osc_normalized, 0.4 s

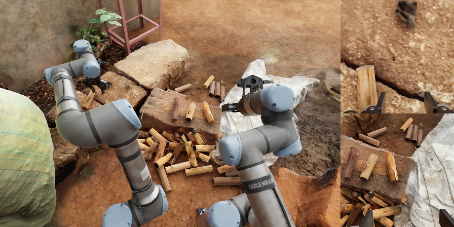R 373 -277 442, 50 -1 -87, 0 -100 1, 88. L 681 407 205, -4 1 -100, -19 -98 0, 56. Camera -103 31 1100, 57 -4 -82, -3 -100 3

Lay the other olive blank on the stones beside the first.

[0.000, 0.000, 0.000, 0.000, 0.000, 0.000, -1.00, 0.017, -0.768, -0.018, 0.000, -0.015, -0.044, -0.28]
